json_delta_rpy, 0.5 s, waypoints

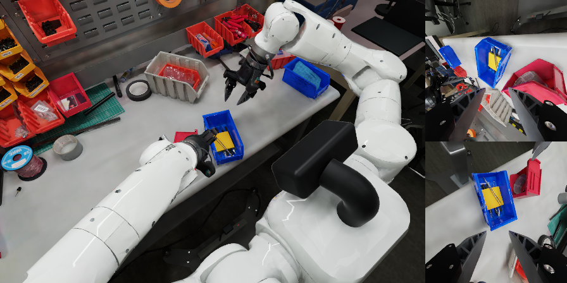R 434 -198 149, 15 38 -91, 59 70 39, 44. L 361 -2 149, 39 -57 -72, 18 81 -56, 44. Camera 20 238 781, 42 -35 -84, -64 -77 -1

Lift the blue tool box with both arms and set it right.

{"right": {"position": {"x": -24.8, "y": 16.7, "z": -15.8}, "rotation": {"roll": -14.5, "pitch": 2.5, "yaw": 13.2}}, "left": {"position": {"x": -18.4, "y": -37.5, "z": -17.8}, "rotation": {"roll": 17.3, "pitch": -3.1, "yaw": -13.1}, "grip": 0.52}}
